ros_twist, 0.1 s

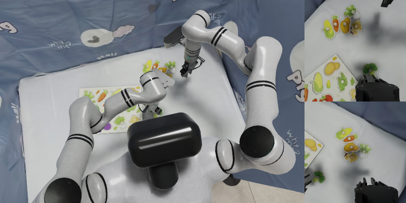R 364 -232 84, -10 -5 -99, 48 -88 0, 22. L 244 -33 50, 0 0 -100, -76 -65 0, 22. Camera 39 17 950, 26 -7 -96, -24 -97 0

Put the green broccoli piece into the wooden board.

right_twist: {linear: {x: 0.012, y: -0.023, z: -0.002}, angular: {x: 0.00, y: 0.02, z: -0.24}}
right_gripper: {position: 0.022}
left_twist: {linear: {x: -0.034, y: -0.033, z: -0.022}, angular: {x: -0.01, y: 0.04, z: 0.01}}
left_gripper: {position: 0.022}
